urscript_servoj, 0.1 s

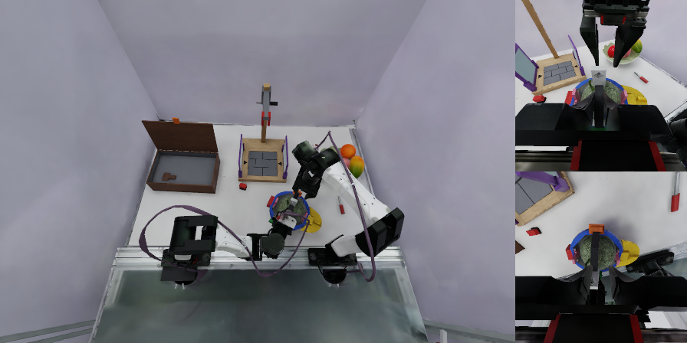R joints 30 83 81 -79 6 54, 216 -169 194, 17 -3 -98, -41 -91 -4, 38. L joints -91 106 48 56 -63 -1, 152 -117 164, 89 -46 -3, -46 -89 0, 18. Camera -132 25 973, 50 -2 -87, -1 -100 2
servoj([0.5254, 1.4567, 1.4177, -1.3807, 0.1114, 0.9479]) # right
rq_move(151) # right
servoj([-1.5800, 1.8529, 0.8331, 0.9781, -1.0923, -0.0204]) # left
rq_move(205) # left

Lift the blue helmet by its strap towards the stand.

servoj([0.5534, 1.5044, 1.4703, -1.4238, 0.1033, 1.0288]) # right
rq_move(150) # right
rq_move(255) # left
